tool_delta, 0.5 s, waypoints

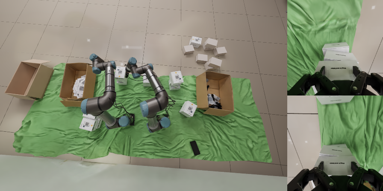R -229 987 517, -40 92 4, -11 0 -99, 88. L -371 987 533, 40 91 -4, 10 0 99, 88. Camera 1205, -1 97 23, 100 1 0

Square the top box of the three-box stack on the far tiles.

R507505501507500517500 L506521503508500516500
